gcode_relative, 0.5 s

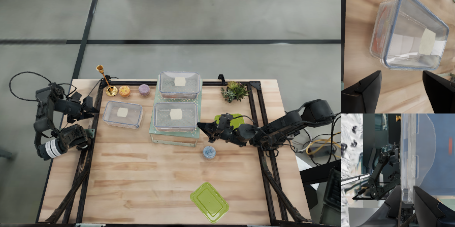R 27 -103 212, 34 94 4, 1 4 -100, 11. L 120 395 126, 11 -63 -76, 15 -75 64, 44. Camera -299 14 1037, 42 1 -91, 1 -100 -1

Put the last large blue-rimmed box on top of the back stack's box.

T1 G91 G1 X-1.7 Y-5.2 Z-3.5 A0.0 B-0.1 C0.0 S36.5
T2 G91 G1 X3.8 Y-18.2 Z-43.7 A0.2 B-0.7 C-0.1 S44.6
